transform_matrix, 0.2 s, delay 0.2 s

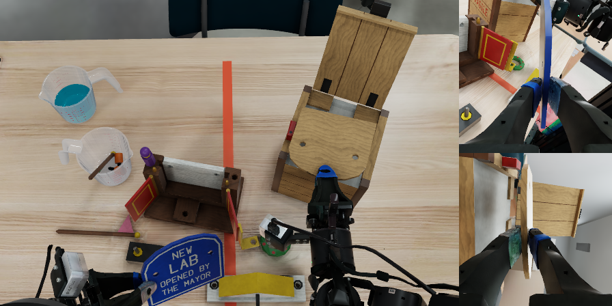R 288 -143 190, 100 -1 -7, 7 10 99, 5. L 124 109 178, 40 -90 -18, -81 -43 39, 5. Camera 1 2 865, 43 0 -90, 0 -100 0
right matrix: 0.004 0.073 0.997 0.288 0.995 0.101 -0.011 -0.143 -0.101 0.992 -0.072 0.190; gripper: 0.005
left matrix: 0.429 -0.811 0.398 0.124 0.014 -0.435 -0.900 0.109 0.903 0.392 -0.175 0.178; gripper: 0.005

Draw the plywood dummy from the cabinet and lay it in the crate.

right matrix: 0.016 0.057 0.998 0.287 0.993 0.119 -0.023 -0.149 -0.120 0.991 -0.055 0.176; gripper: 0.000
left matrix: 0.430 -0.811 0.397 0.124 0.013 -0.434 -0.901 0.109 0.903 0.392 -0.175 0.178; gripper: 0.000
